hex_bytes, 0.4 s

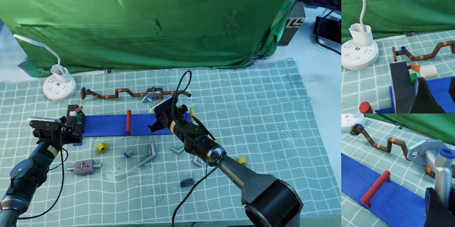R -32 745 371, -48 54 69, 83 2 56, 15. L -323 715 313, 11 46 88, 99 1 -13, 31. Camera 902, 1 90 43, 100 -2 0

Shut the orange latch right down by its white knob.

87B4A0BBBB8694154AFFF7FD805807800800800AF3
